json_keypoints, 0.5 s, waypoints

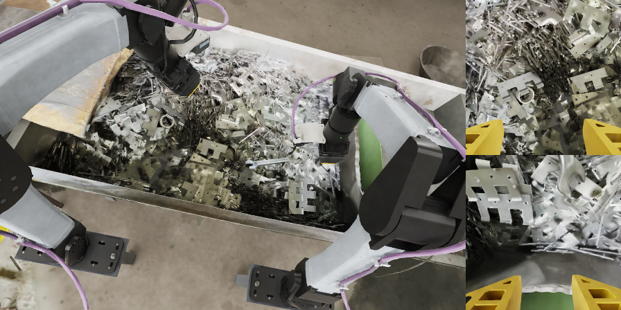R 347 -289 175, -2 -20 -98, 100 8 -4, 33. L 376 114 287, 35 -21 -91, -51 -86 1, 55. Camera 0 5 752, 43 -8 -90, 17 -97 17
{"right": {"points": [349.8, -264.4, 292.3, 320.6, -291.1, 175.9, 373.5, -286.7, 173.8]}, "left": {"points": [333.9, 140.0, 396.2, 357.3, 82.2, 287.1, 395.2, 146.4, 286.7]}}

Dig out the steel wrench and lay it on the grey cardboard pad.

{"right": {"points": [295.6, -390.8, 373.6, 259.5, -404.7, 256.8, 309.1, -425.4, 256.3]}, "left": {"points": [356.1, 9.8, 352.1, 368.0, -45.6, 242.6, 410.4, -7.6, 242.8]}}
